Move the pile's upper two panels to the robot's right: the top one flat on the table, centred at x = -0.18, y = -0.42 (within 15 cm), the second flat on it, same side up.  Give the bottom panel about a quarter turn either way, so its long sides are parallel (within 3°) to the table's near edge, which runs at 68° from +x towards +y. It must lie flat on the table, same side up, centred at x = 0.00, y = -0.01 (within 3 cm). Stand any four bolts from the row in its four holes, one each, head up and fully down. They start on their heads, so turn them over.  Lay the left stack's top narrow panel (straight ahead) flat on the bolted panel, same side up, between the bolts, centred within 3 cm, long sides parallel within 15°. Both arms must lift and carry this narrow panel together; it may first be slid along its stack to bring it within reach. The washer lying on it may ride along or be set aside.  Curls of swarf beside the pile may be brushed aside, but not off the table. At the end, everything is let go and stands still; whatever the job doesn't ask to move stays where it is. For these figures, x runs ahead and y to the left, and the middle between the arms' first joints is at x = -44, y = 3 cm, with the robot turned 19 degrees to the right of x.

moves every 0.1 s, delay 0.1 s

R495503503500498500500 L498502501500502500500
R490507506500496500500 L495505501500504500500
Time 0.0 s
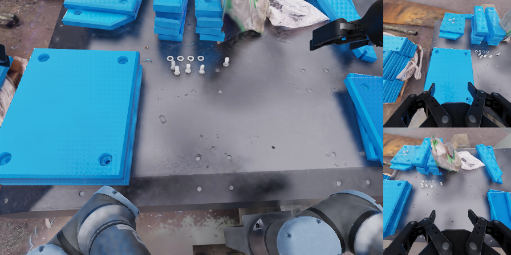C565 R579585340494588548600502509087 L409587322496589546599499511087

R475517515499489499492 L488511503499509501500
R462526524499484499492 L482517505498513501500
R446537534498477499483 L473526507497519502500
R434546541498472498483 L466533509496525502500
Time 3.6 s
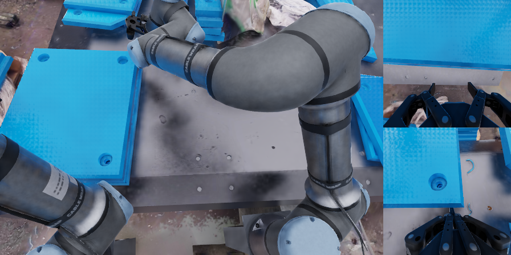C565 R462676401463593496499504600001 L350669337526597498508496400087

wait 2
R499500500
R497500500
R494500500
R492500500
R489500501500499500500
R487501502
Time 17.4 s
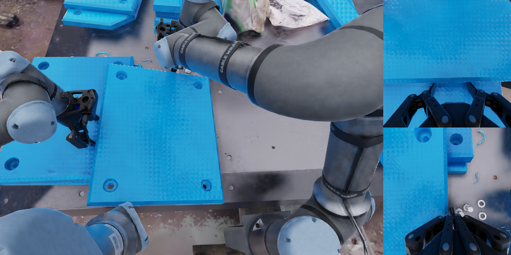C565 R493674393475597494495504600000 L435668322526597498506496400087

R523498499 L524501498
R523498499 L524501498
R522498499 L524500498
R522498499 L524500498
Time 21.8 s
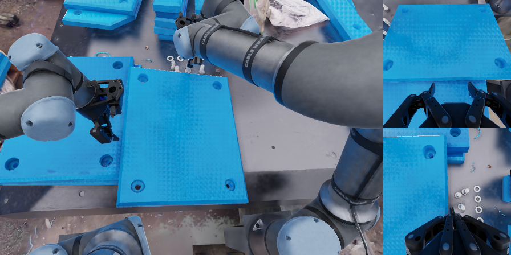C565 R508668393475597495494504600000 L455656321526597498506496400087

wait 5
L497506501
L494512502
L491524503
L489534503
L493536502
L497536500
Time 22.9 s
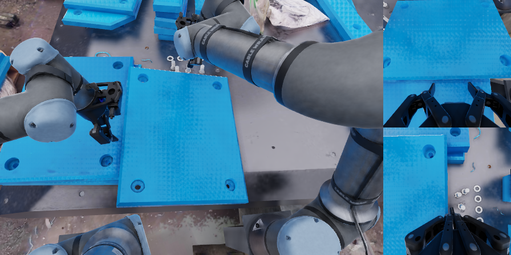C565 R508668393475597495494504600000 L453660322526597498506496400087

L503527499
L507518499
L510510499
L512506499
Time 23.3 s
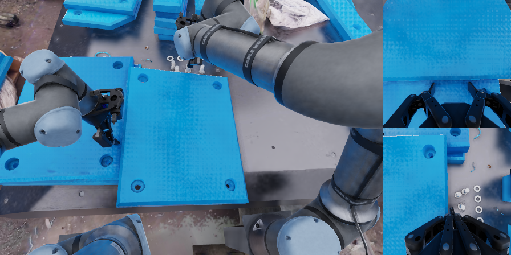C565 R508668393475597495494504600000 L453667323526597498506496400087

L512503499
L512502499
L511501499
L507501499
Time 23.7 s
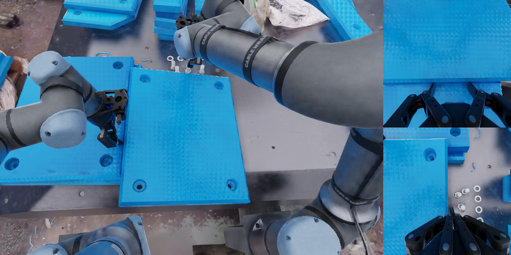C565 R508668393475597495494504600000 L455668323526597498506496400087

L500497499
L495493499
L492472500
L491451501
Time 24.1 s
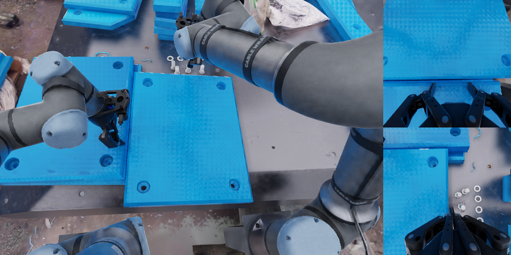C565 R508668393475597495494504600000 L456667322526596498506496400087

L493455501
L495465500
L497478500
L499488500
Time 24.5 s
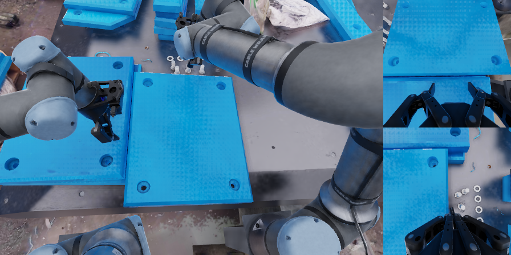C565 R508668393475597495494504600000 L454658323526596498506496400087

L499494500
L500497500
hold
hold
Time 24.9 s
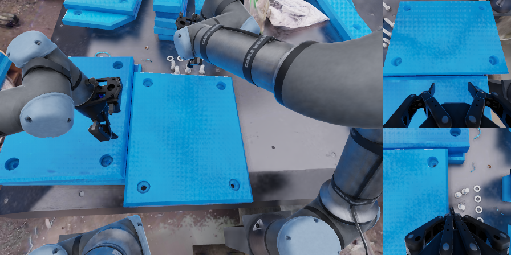C565 R508668393475597495494504600000 L454656323526596498506496400087

hold
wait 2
R506501501500500498500 L500501492500500501493
R513502502500500496500 L500501484500500502493
R530506505500499492500 L500502462500500505473
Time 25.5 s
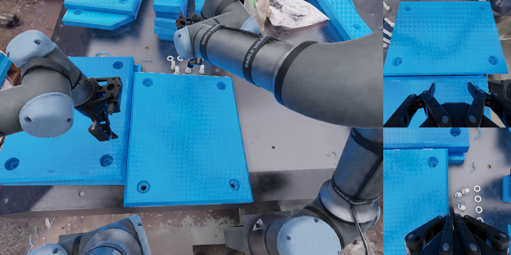C565 R509668393475597495494504600000 L454655322526597498506496400087

R546508507501499487500 L501503443500500508473
R563511509501499483500 L501504419499500511460
R574514511501499480500 L501505402499501513460
R569521510501499482500 L501508393499501514460
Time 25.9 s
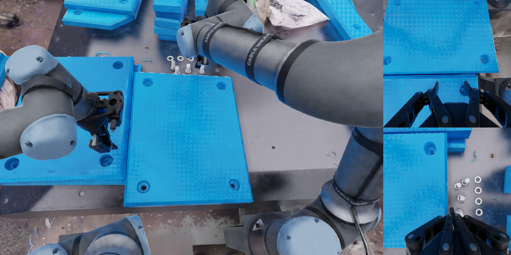C565 R518670395484599495494504600000 L454655310520598498506497400065

R561528508501499484500 L501510389499501514460
R543535504501499489500 L502525404499500512460
R528539500500499492500 L502539419499500510460
R516535499500499496500 L503549445499500507466
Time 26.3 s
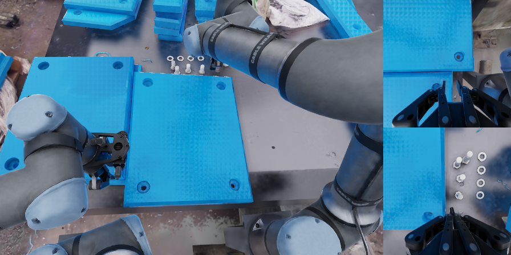C565 R533676397497600496494504600000 L454658285509600497506497400029

R509530498 L503554465499500504476
R505521498 L503554480499500502485
R503514498 L503553489500500501495
R502508499 L503545493
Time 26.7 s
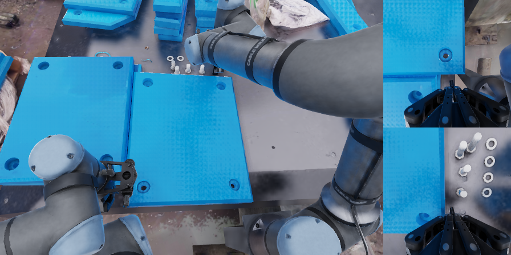C565 R535683397500600496494504600000 L455670275504600497506496400000

R501505499 L503537496
R501503499 L502525497
L502516498
L501509498
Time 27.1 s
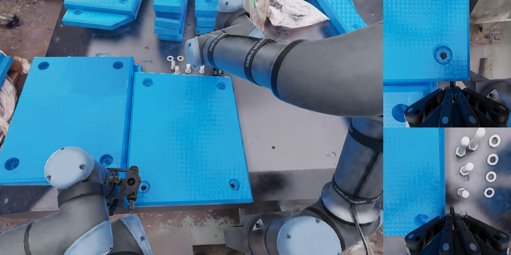C565 R536685397500600496493504600000 L455679274504600497506497400000

L501505499
L501503499
L500502499
hold
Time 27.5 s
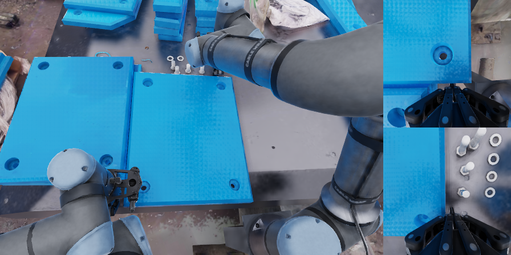C565 R536685396500600496493504600000 L456680273504600497506497400000

hold
R498499499 L503501500
R494499498 L506500500
R498499499 L510500500
R501499499 L513500500
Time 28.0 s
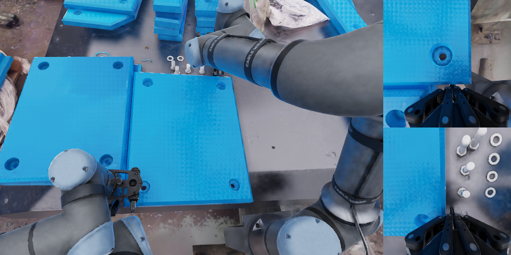C565 R536685396500600496493504600000 L456681273504600497506496400000

R508499499 L516499500
R514499499 L519499501
R514499499 L517498501
R516499499 L519498501
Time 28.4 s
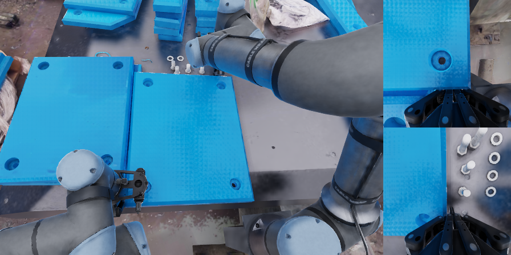C565 R537685396500600496493504600000 L460681273504600496506496400000

R518499498 L519498501
R516500498 L517498501
R517500498 L518498502
R518500499 L519498503
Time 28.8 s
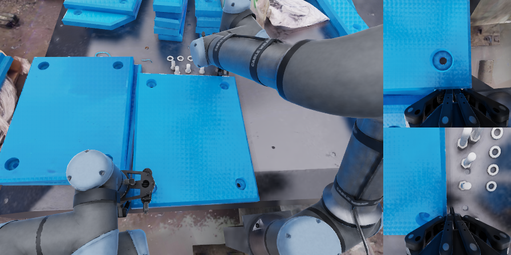C565 R541685396500600496493504600000 L464681273504600496506496400000

R516500499 L517498503
R515500499 L516498508
R515499500 L516499512
R515500500 L516498517
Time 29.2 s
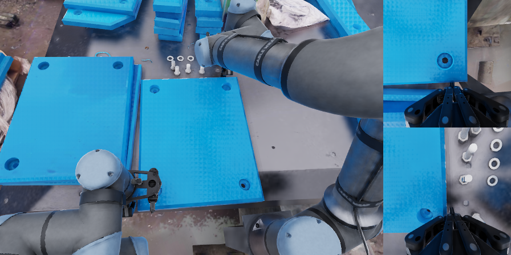C565 R545685396500600496493504600000 L468681273503600496506496400000

R512500499 L513498516
R512500499 L513498517
R512500499 L513499519
R512500499 L514499521
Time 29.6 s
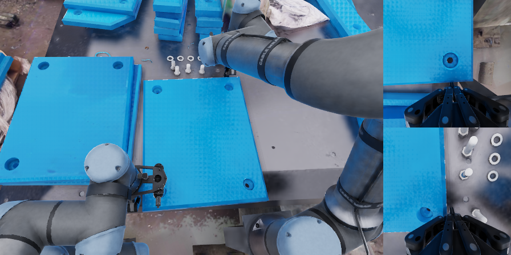C565 R548685396500600496493504600000 L471681276503600496506496400000

R513500499 L515499522
R514500500 L515499523
R512500500 L513498521
R512500500 L516498526
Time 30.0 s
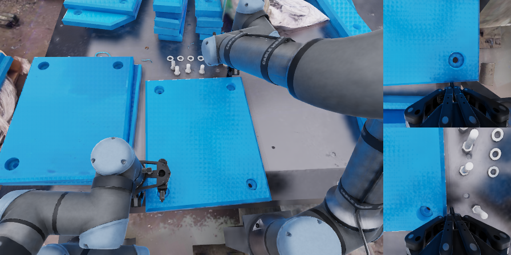C565 R551685396500600496493504600000 L473681280503600496506496400000

R512500499 L517498526
R513500499 L517498525
R513500499 L516499525
R514500499 L519498530
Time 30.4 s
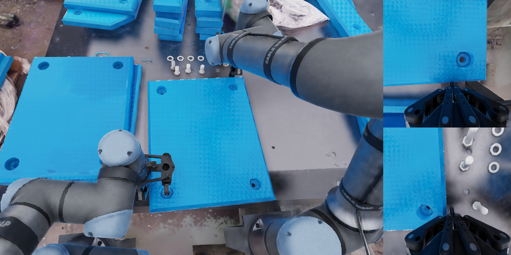C565 R553685396500600496493504600000 L475682284503600496506495400000

R514500499 L520498531
R511500499 L519498529
R510500499 L519498528
R510500499 L516498524
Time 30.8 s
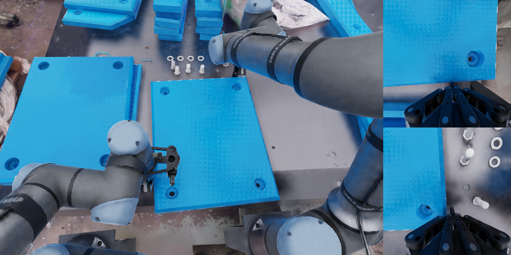C565 R557685397500600496493504600000 L478682289503600496506495400000

R511500500 L516498524
R513500500 L516498524
R514500500 L515498524
R514500500 L516498524
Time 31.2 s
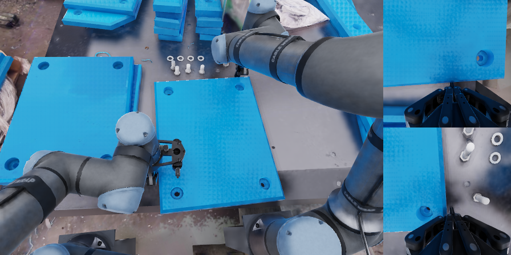C565 R559685397500600496493504600000 L482682294503600496506496400000

R510500499 L512498520
R510500499 L513498520
R510500499 L513499520
R512500499 L514499522
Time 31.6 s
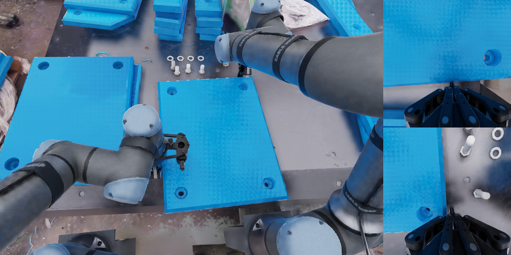C565 R562685397500600496493504600000 L484682299503600496506496400000

R513500500 L515499523
R514500500 L515498524
R514500500 L515498524
R510500500 L513498520
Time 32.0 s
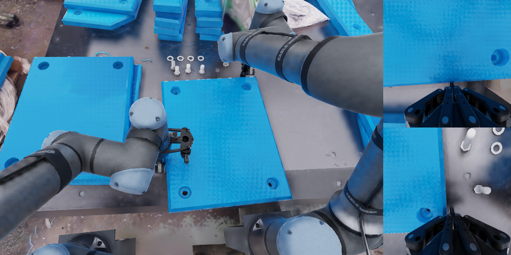C565 R565685397500600496493504600000 L487682303503600496506496400000

R512500500 L515498516
R514500500 L517498513
R517500500 L520498511
R520500500 L522498510
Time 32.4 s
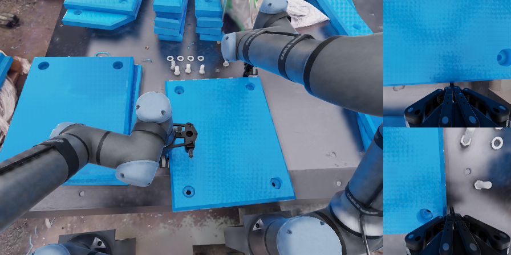C565 R568685397500600496493504600000 L490682307503600496506496400000

R516500500 L520497509
R516500500 L522497508
R517500500 L521497506
R519500500 L522497505
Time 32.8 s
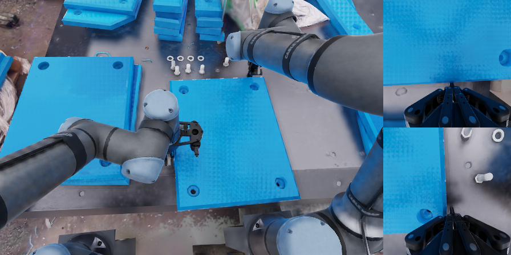C565 R572685397500600496493504600000 L494683308503600496506496400000

R520500501 L523498504
R516500501 L520498504
R516501501 L520498503
R517501501 L520498503
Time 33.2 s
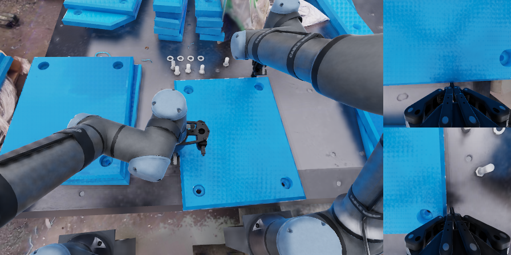C565 R577685397500600496493504600000 L498682309503600496506496400000

R519501501 L522497503
R514501501 L518497503
R509497505 L510493503
R503494508 L501490502
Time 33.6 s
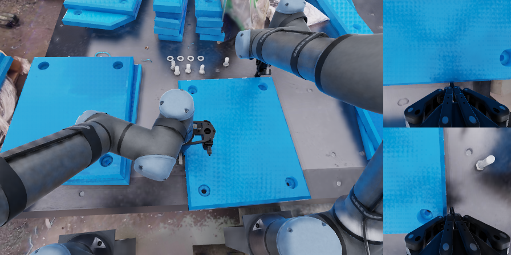C565 R581684398500600496493504600000 L502682309503600496506496400000

R500476510 L497472503
R498459511 L495455503
R497445510 L495441504
R497433509 L497432504
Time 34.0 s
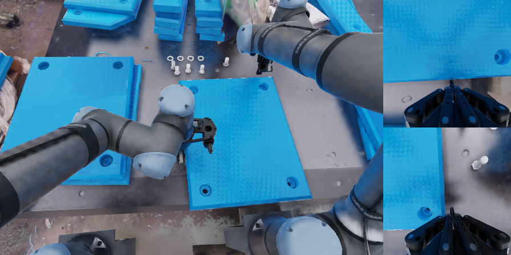C565 R581680399500600495493505600000 L502677310504600496506496400000

R497446506 L498445503
R497461504 L499460502
R497477502 L500476501
R497488501 L501487501
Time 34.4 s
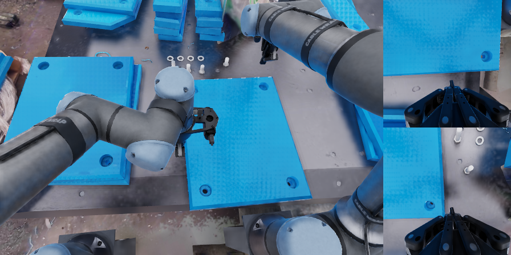C565 R581667401500600495493505600000 L501665310504600496506496400000

R500500500 L500500500
R500500500 L500500500
hold
hold
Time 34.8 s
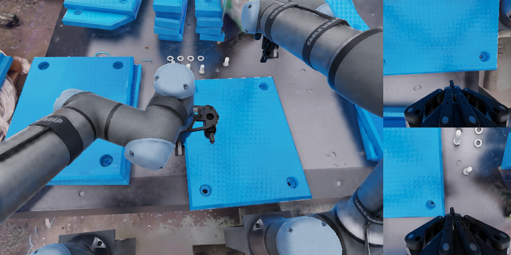C565 R581666401500600496493504600000 L501663310504600496506496400000

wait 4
L493497500
L486495500
R494498500 L466489500
R487495500 L448484500
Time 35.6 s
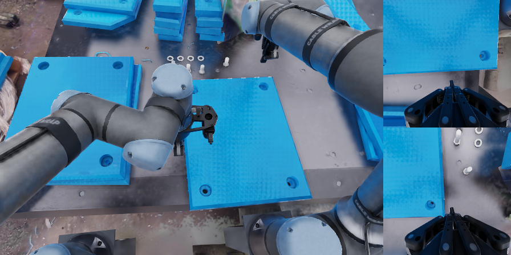C565 R581666401500600496493504600000 L500662310504600497506497400000

R469490499 L425482503499500499514
R451485499 L408482507499500498507
R429483501499500501500 L396487512500500497516
R412481502499500503500 L390492517500500496516
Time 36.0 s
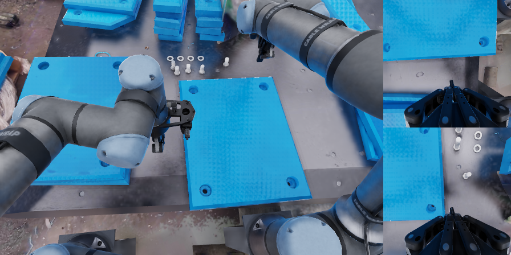C565 R576665401500600496493504600000 L487659311504600497506496400000

R399485504499500504500 L386497520500500495517
R392489506500500506500 L385500523500500495516
R388495508500500507500 L384501524500500494523
R386499509499501507500 L384502524500500494520
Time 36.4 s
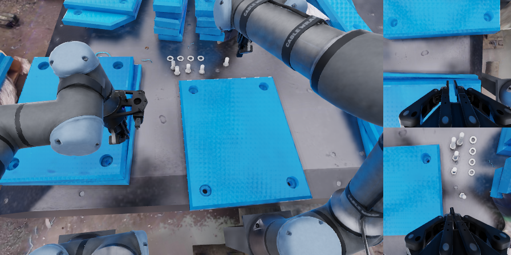C565 R552660402497600496493504600000 L457657316508600497506496400019

R385501510499501508500 L383501525500500494523
R384501511499501508500 L383501526500500494519
R384502511499501508500 L383502526500500494522
R383502511499500508500 L382502526500500494519
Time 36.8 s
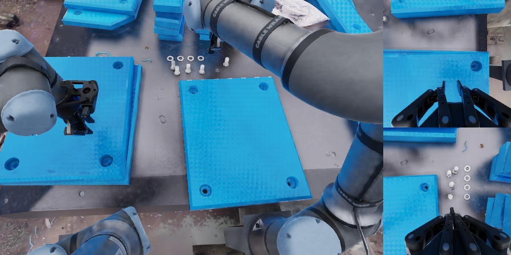C565 R525660404491599495494504600000 L429658323513599497506496400039

R383502510499500508500 L382502526501500494522
R383502510499500508500 L382502526501500494519
R384502510499500508500 L382503526501499494523
R384502510499501508500 L382503526500499494519
